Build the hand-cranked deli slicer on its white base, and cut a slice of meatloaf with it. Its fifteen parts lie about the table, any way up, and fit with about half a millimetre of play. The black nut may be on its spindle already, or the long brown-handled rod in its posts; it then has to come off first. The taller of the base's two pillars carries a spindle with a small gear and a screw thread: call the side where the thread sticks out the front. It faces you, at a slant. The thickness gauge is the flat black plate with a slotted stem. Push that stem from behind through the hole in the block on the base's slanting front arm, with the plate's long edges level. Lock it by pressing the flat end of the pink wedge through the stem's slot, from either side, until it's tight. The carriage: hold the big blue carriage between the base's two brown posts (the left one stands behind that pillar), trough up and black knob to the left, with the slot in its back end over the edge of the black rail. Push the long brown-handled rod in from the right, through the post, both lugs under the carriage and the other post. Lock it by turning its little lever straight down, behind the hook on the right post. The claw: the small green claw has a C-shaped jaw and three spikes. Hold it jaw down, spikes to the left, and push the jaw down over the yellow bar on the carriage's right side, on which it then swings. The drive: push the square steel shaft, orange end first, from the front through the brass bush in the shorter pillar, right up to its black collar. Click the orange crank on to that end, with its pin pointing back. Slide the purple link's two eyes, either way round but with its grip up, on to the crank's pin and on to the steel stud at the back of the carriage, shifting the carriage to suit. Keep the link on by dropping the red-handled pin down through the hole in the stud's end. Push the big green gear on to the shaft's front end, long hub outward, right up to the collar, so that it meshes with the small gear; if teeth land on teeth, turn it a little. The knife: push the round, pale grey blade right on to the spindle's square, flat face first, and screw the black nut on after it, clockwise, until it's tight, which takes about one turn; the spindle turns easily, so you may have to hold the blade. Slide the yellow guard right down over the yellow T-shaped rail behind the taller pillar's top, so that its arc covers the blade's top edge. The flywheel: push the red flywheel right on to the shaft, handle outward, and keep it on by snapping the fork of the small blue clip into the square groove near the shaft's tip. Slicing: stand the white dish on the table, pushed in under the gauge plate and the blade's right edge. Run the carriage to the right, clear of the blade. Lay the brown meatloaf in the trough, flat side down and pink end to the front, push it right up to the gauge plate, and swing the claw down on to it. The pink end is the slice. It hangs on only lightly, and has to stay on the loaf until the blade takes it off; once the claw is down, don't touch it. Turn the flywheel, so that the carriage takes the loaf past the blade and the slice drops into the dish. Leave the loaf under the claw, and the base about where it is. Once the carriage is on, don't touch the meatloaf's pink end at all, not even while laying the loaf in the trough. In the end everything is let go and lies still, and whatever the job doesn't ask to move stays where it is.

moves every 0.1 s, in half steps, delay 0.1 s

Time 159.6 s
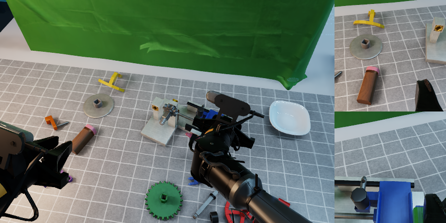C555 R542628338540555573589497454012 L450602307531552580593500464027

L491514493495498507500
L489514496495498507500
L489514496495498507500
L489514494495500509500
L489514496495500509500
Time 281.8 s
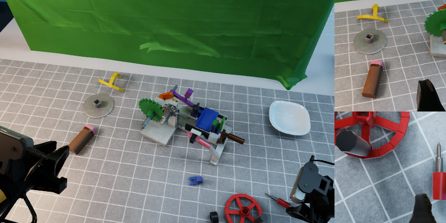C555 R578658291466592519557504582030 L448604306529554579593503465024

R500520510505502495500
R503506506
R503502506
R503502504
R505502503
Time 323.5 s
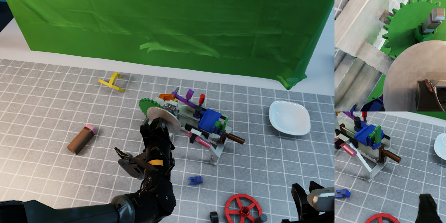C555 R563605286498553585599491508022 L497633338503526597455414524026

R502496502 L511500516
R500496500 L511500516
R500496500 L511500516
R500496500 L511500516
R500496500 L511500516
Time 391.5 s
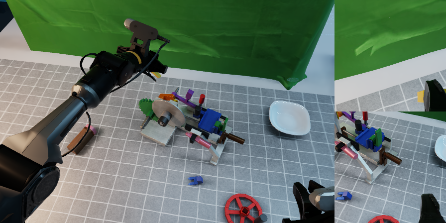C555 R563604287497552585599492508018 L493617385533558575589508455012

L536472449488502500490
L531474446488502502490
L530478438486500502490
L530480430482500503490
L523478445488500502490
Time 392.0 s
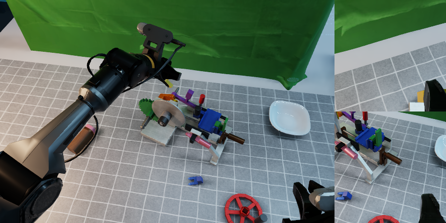C555 R563604287497552585599492508018 L502615372534568565588503452012

L520478452490498504490
L514478455492498503490
L509480458492496503490
L506480462494498503490
L505480471494498503490
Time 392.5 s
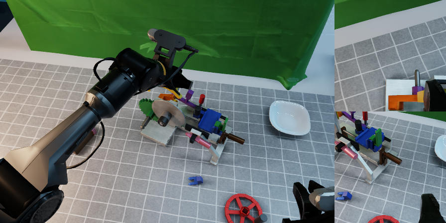C555 R563604287497552585599492508018 L507614363532574559588500452012

L501480480
L497484484
L497492484498498502490
L497494484
L495498485
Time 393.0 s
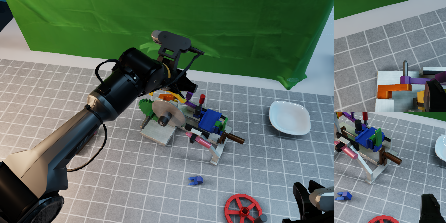C555 R563604287497552585599492508018 L509613359532576557588499452012

L495500485498498502490
L494498491
L493496495
L491494497
L489494498
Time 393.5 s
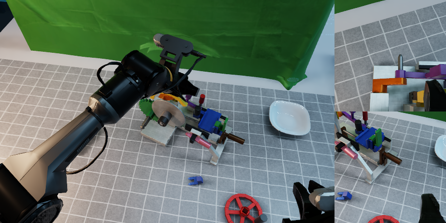C555 R563604287497552585599492508018 L509614357532576556588499452012

L489494498
L491494497
L492494499
L492492499
L492492499
L492492499
L492492499
L492492499
L492492499
L492494499
L494494499
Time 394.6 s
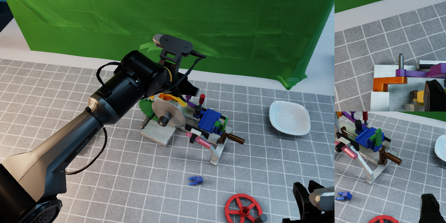C555 R563604287497552585599492508018 L509614357531576556588499452012

L494496499
L494496501
L494496501
L494496501
L494496501
L494496501
L494496499
L496496499
L496498499
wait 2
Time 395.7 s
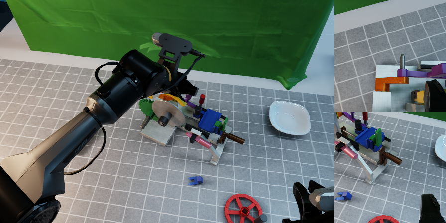C555 R563604287497552585599492508018 L508613357531576557588500452012

hold
hold
hold
hold
hold
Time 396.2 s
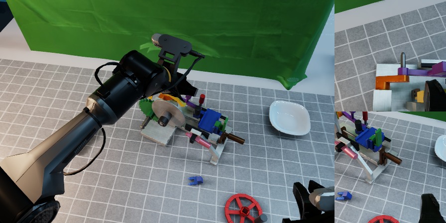C555 R563604287497552585599492508018 L508613357531577557588500452012

L500502502498500500490
L502512502496500501490
L502514502494500501490
L504514501
L504512499
L504510499
L504508501
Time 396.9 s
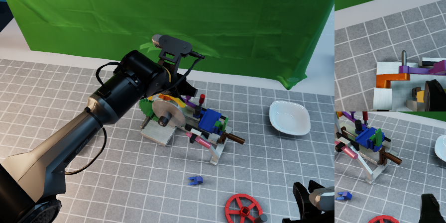C555 R563604287497552585599492508018 L508614356530577556588500453012

L504508501
L504508501
L504508501
L504508501
L502506500
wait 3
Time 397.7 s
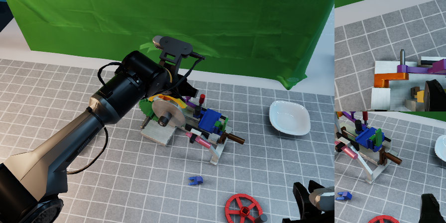C555 R563604287497552585599492508018 L508615356530578555588499453012

hold
hold
L498502500504500497490
L498502500
L500504502
L500500500500500500490
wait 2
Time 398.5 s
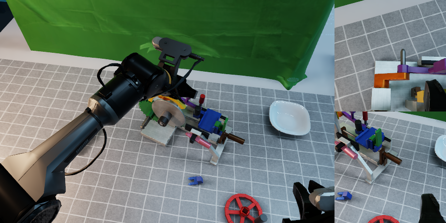C555 R563604287497552585599492508018 L508616356530578555588499452012

hold
L502506502
L502512502
L502514502
L502518502502500498490
L502524502
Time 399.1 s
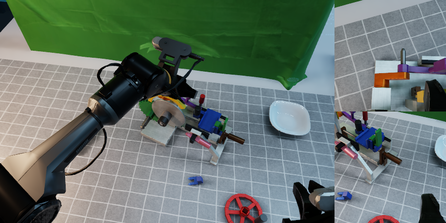C555 R563604287497552585599492508018 L508616357531577555588499452012

L500524500
L502518500
L502516500
L502512500
L504514499
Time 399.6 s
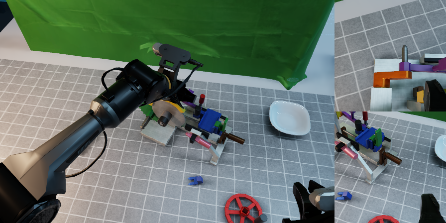C555 R563604287497552585599492508018 L508621357531578555588499452012

L504514499
L504514499
L504512499
L502510500
L502508500
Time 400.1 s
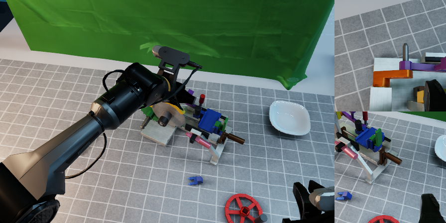C555 R563604287497552585599492508018 L508622357531578555588498453012

L504506499
L504506499
L504506499
L502506500
L502506500
L502506500
L502506500
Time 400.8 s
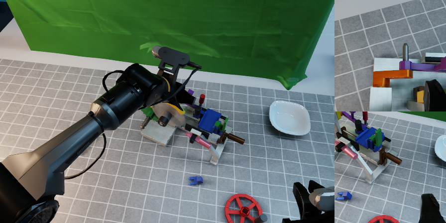C555 R563604287497552585599492508018 L508622357531578555588498453012

L502506500
L502506500
L500506500
L502506500
L502504502
L500504502
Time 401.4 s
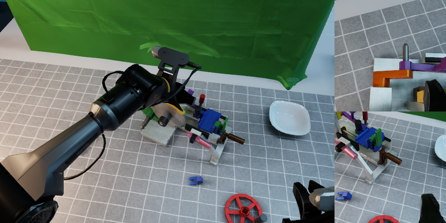C555 R563604287497552585599492508018 L508622357531577556588498453012

L500504500
L500506500
L502506500
L502504502
L500504502
L502504500
L502504500
L500506502
L500504502
R504514499492508512520 L500502502502500500514
R506530499484518525520 L500500502500500500509
R507548495473530543510 L500500502500500500506
R507564491463540557500
R506572487457546566500 L495468493
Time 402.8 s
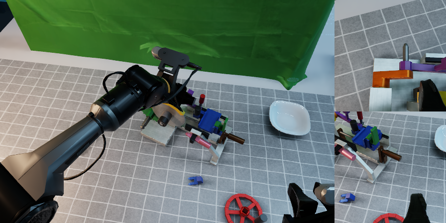C555 R564607286498557582600504499037 L508623357531577556588498453021

R501572484455550569500 L489440486
R497566482457554570500 L465412474504498497500
R493560483457556570500 L441390464506498497500
R489554484457558570500 L423388457509498494500
R483552485457556570500 L411400453508498497500
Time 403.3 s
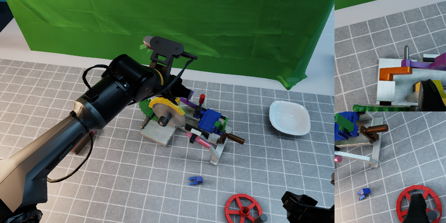C555 R565622283493578562578543454037 L501607353532574559589498454020

R479548485459556570500 L403424442508498497500
R478548488461558570500 L400438436508498497500
R476548488461560570500 L398452428510498496500
R473554486459560570500 L400458426513498496500
R473554486459560568500 L403470420513498496500
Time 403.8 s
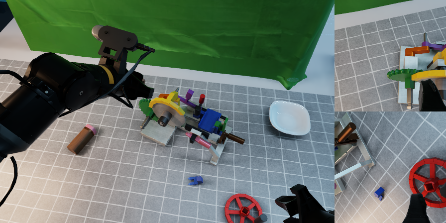C555 R562632282478585547528552419037 L480595340532570564590498457020

R474552488459560568500 L404478417515496495500
R474546490459562568500 L410490412515496495500
R474542492459562568500 L411500410515496495500
R477534494463560565500 L417518411515496495500
R477528496464556561500 L421534410516494497500
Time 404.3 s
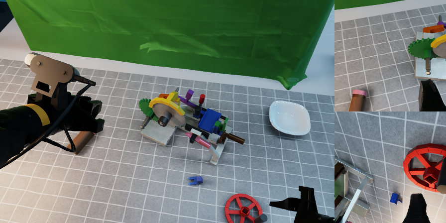C555 R560641282461583540472530409037 L460594321531563572592500460020

R479522498469550554500 L436546422516494497500
R482518499472544550500 L446554432514496498500
R478520504478534538500 L459546450512496498500
R475524506483524529500 L469538463510498500500
R479518506489514520500 L484518478508498499500
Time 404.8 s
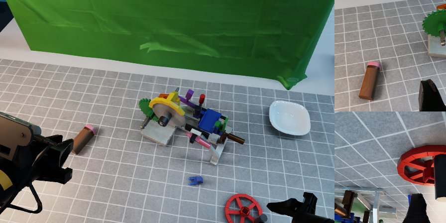C555 R558646282451578540443506418037 L449605307529557577593502464020

R486510502494508511500 L492504491
R490504500497504509500 L498496498
R489502498497502507500 L498494500
R489502498497502507500 L498494500
R491502497497502507500 L498496500
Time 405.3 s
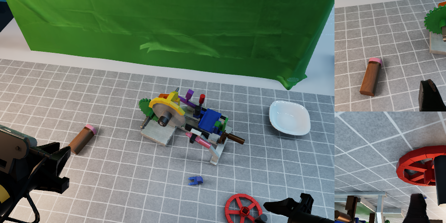C555 R557647283450577541440503420037 L448606306529555578593501464020

R491502497497502507500 L498496500
R491502495497500505500 L498496500
R491502495497500505500 L498496500
R491502495497500505500 L498496500
R491502495497500505500 L498496500
R491502495497500505500
R493502495497500505500
R493502495497500505500
R493502497497500505500
R493502497497500505500
R493502495497500505500
R493502495497500505500
R493502497497500505500
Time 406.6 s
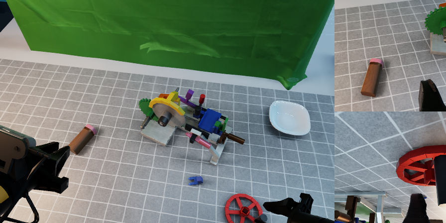C555 R557647283450577541440503420037 L448606306529555579593502465020

R493502497497500505500
R493502495497500505500
R493502495
R493502497
R493502497
R493502495
R490510502
R487516508500500500500
R478526514498502502500
R474530517
R476528512
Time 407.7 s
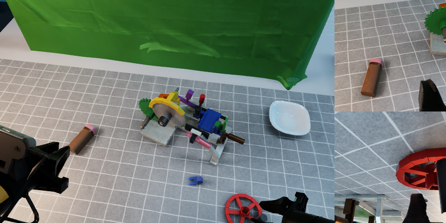C555 R555650285450577540440503420037 L448606306529555579593502465020

R479524510
R481520507
R483518507
R485516507
R485516505
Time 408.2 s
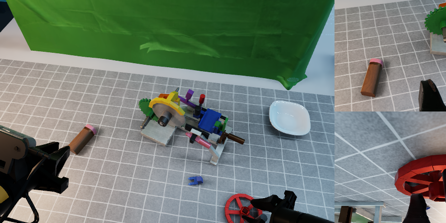C555 R552654287450577540439502421037 L448606306529555579593502465020

R485514505497500505500
R486514502
R490508502
R492504501
R494502501
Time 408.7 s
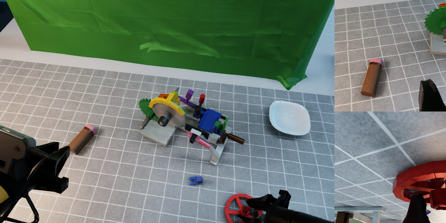C555 R550656288450577540439501421037 L448606306529555579593502465020

R496502501
R496502501
R496500501
R496500501
R496500501
R496500501
R496500501
R496500501
R496500501
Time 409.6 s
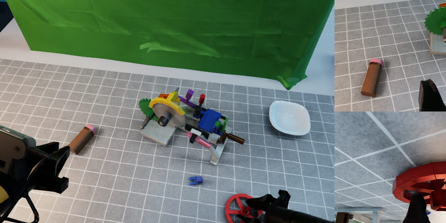C555 R550657288450577539439501421037 L448606306529555579593502465020

R496498499
R496498499
hold
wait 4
R498498498500500502463
R498498498500500502463
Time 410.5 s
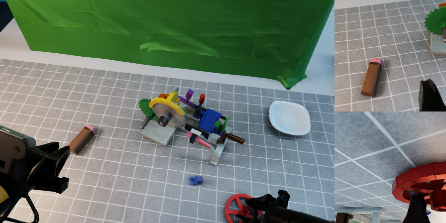C555 R550657288449577539439500421023 L448606306529555579593502465020

R498500498500500502478
R498500500500500500480
R500500498500500500480
R500500498500500500480
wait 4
R500476500
R500454500
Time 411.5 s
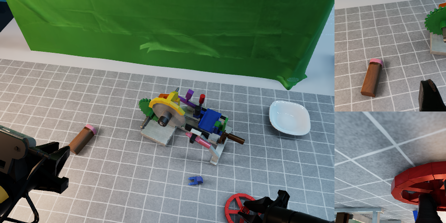C555 R550656288449577540439500421022 L448606306529555579593502465020

R496442511501484482490
R490438526506468464490
R487436551515460449490
R489432567524458441490
R487416588536466439490
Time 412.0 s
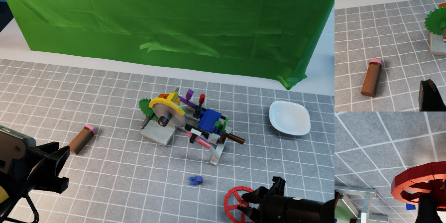C555 R546646292460586532460515410022 L448606306529555579593502465020

R483400600545470441490
R473388602553478452490
R467382599554482460490
R451384592554482472490
R436384586555480480490
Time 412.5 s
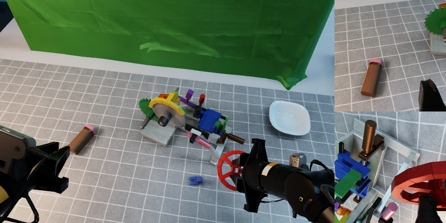C555 R539628308480584551487549414022 L448606306529555579593502465020

R410402579552474493490
R391420574549468502490
R378442566544466507490
R369456561542464509490
R364464558543466513490
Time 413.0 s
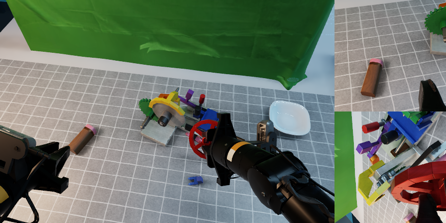C555 R519619320469570565505569428022 L448606306529555579593502465020

R362464559547468514490
R364466560551476511490
R369468561554482509490
R380476555558492504490
R418476545547500500490
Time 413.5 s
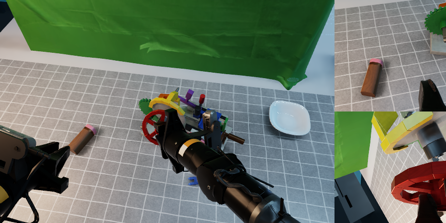C555 R491623328452551571514585449022 L448606306529555579593502465020

R425488546550508493490
R436514542551520481490
R442538541555530468490
R467556518547536455490
R493562505538540449490
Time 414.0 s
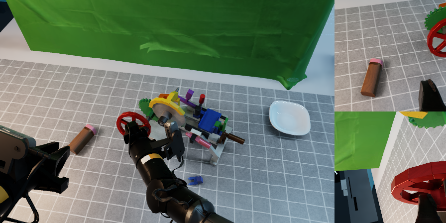C555 R476633332463538585523592469022 L448606306529555579593502465020

R514536508529534458490
R525514514523526468490
R519486517517516483490
R513468518515510493490
R507460517514506500490
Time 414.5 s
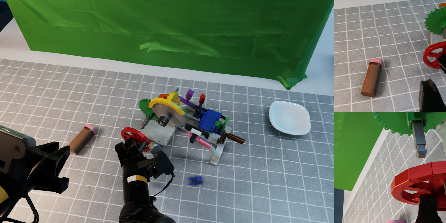C555 R478647332486535593542587474022 L448606306529555579593502465020

R505460515513504502490
R504462513513504502490
R502462514513504502490
R502462514513504502490
R502462514513504502490
R502464514513504502490
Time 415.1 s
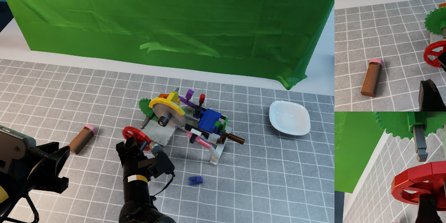C555 R478647332486534593542587474022 L448606306529555579593502465020

R502464514511504502490
R502464514510504500490
R502464514511504502490
R502464512512502500490
R502464512512502500490
R502464512511502502490
R502464512511502502490
R502464512510502500490
R500464512510502500490
R500464512512502500490
R500464512513502502490
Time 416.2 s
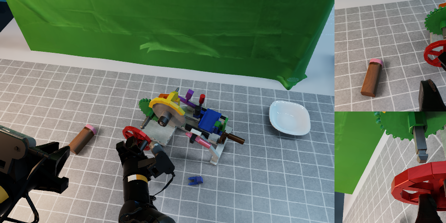C555 R478646332487534593542587474022 L448606306529555579593502465020

R502464512511502502490
R502464512511502502490
R502464512511502502490
R500464512511502502490
R500464512511502502490
R503466516513502506490
R508466523518502511490
R510466525519504515490
R512472520516504509490
R511482514511502504490
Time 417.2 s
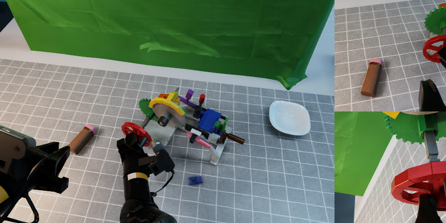C555 R478643334485529595537590478022 L448606306529555579593502465020

R508486509508502501490
R507486507506502501490
R507486507506502499490
R507486507506502499490
R507486507506502499490
R507486507506502499490
R507486507506502499490
R507486507506502499490
R507486507506502499490
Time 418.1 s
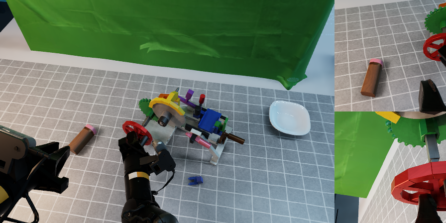C555 R478643335485527595535591479022 L448606306529555579593502465020

R505488505
R502492502
R500496500
hold
hold
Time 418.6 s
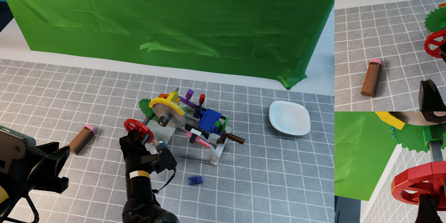C555 R479642335486525596536592481022 L448606306529555579593502465020

hold
R503498504
R506500509499500496490
R508500513
R509500515
R505500515
R503500516
R505500517
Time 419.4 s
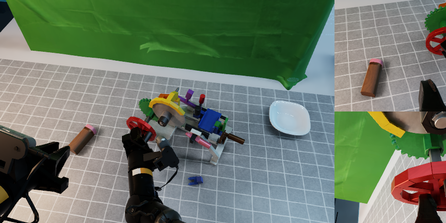C555 R481642337487525596537591481022 L448606306529555579593502465020

R508498523
R506498521
R503500520
R506500521
R505500519
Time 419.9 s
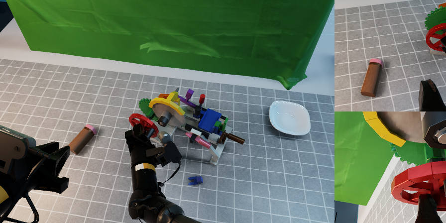C555 R483642340487525596538591481022 L448606306529555579593502465020

R505500519
R506498521
R506500521
R506498523
R508498523
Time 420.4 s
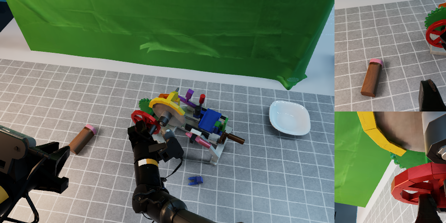C555 R484642343487525596538591481022 L448606306529555579593502465020

R506498521
R503500516
R502500510
R499500506
R499500506
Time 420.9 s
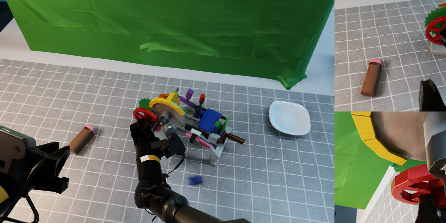C555 R485642345487525596538591481022 L448606306529555579593502465020

R499500506
R499500508
R499500506
R499500506
R499500506
R499500506
R499500506
R501500506
R501500506
R503500506
R501500504
R503500504
R503500504
R503500506
R503498506
R503498504
R503500504
R503500506
R503500504
R503500504
R503500504
R498500502506500509490
R496500499512498520490
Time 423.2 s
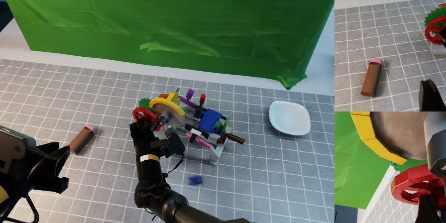C555 R485642345486525596536591481022 L448606306529555579593502465020

R496500499515498526490
R496500499515498526490
R496500499511498514490
R496502499505498507490
hold
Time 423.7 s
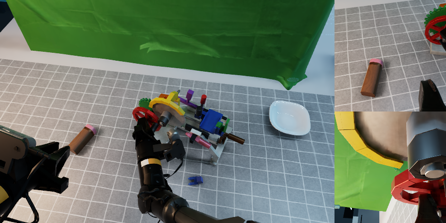C555 R484642345484516597522597488022 L448606306529555579593502465020

hold
hold
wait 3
R498502500500498500514 L500502500500500500508
R498500500500500500509 L500504500500500500508
R498500500500500500507 L500502500500500500505
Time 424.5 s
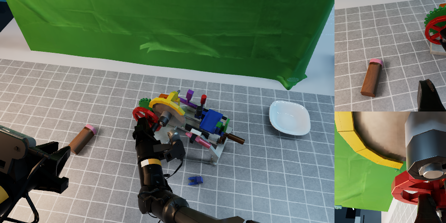C555 R484641345484515597522597488027 L448606306529555579593502465025

R498502498
R474504480
R451504462500498498500
R453460465504492487500 L517516503487496486500
R461414472510482478500 L534526508475492472500
